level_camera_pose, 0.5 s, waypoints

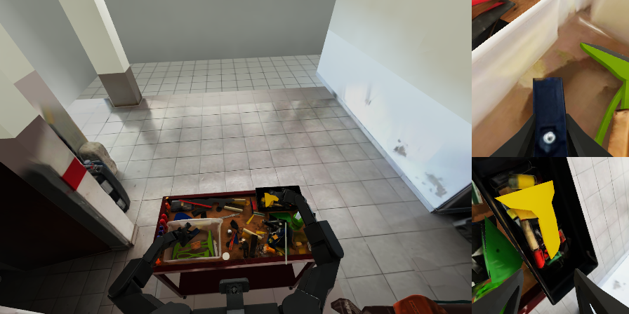R 270 1078 682, -2 85 53, 35 -49 80, 52. L -303 1234 520, 54 70 46, 65 0 -76, 29. Camera 1264, -2 72 70, 100 2 0
R567770420498585553535451580052 L424809380554570546565500424029

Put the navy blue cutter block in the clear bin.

R567770420498585553535451580053 L426804381554571545565500424042
